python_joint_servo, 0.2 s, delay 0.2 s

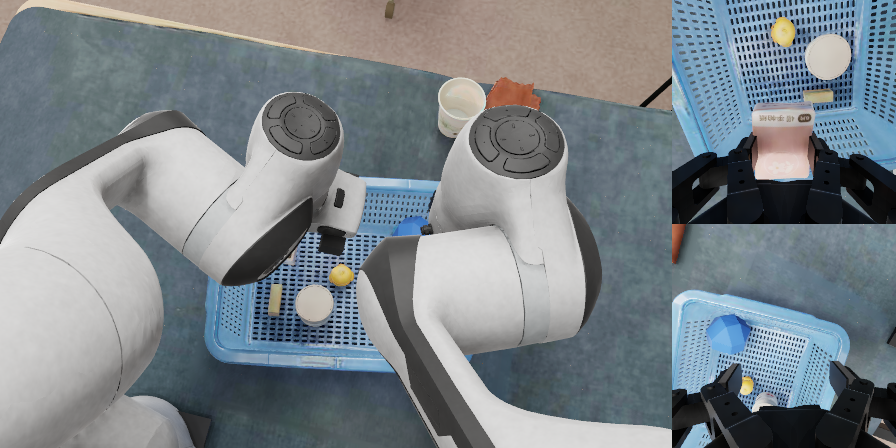R joints 18 -36 12 -164 8 128 42, 278 -96 210, -1 -1 -100, -90 -44 2, 77. L joints -4 -26 -27 -166 -4 138 18, 293 131 144, 0 17 -98, -100 -4 0, 42. Camera 28 -19 989, 33 8 -94, 23 -97 0
right.servo_j([0.319, -0.632, 0.204, -2.868, 0.148, 2.225, 0.725])
right.gripper.move(0.077)
left.servo_j([-0.061, -0.447, -0.469, -2.902, -0.061, 2.412, 0.318])
left.gripper.move(0.042)

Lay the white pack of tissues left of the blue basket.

right.servo_j([0.476, -0.366, 0.332, -2.824, 0.187, 2.466, 0.659])
left.servo_j([0.167, -0.492, -0.288, -2.953, 0.050, 2.424, 0.442])
left.gripper.move(0.002)
